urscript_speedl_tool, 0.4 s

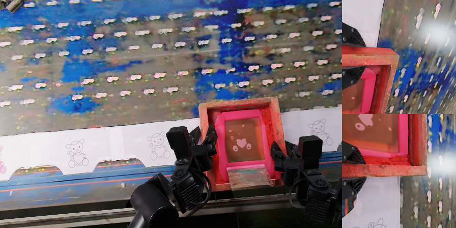R 328 963 87, -4 82 57, 100 -1 8, 22. L 102 960 133, 27 71 65, 90 -42 8, 33. Camera 994, 0 98 19, 100 0 0

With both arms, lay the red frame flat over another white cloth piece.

speedl(in_tool([-0.005, 0.002, 0.005, 0.00, 0.00, 0.00]), a=5) # right
rq_move(255) # right
speedl(in_tool([-0.002, -0.005, 0.004, 0.01, -0.01, 0.01]), a=5) # left
rq_move(189) # left
